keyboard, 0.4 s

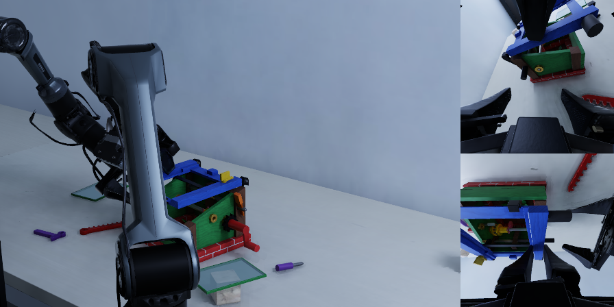R -125 444 1305, 41 84 35, -65 0 76, 20. L -159 509 1387, 77 51 -37, -62 49 -61, 100. Camera 577, 0 31 95, 100 0 0

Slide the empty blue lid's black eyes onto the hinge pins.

R> d2 f16 s1 i7 e1 l8 x20 L> x1
